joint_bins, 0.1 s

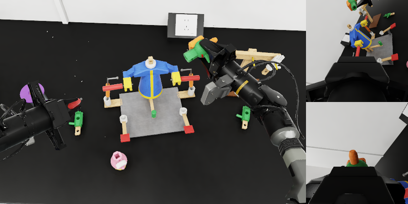R joints 2 121 -98 -69 -39 -33, 594 -160 282, 81 59 5, 10 -6 -99, 49. L joints 3 96 -76 -67 46 -53, 447 176 259, 64 -64 -43, -72 -30 -62, 13. Camera 135 -4 824, 49 -2 -87, -3 -100 1

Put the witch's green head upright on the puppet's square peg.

134 129 121 135 143 113 20 128 128 128 128 128 128 0
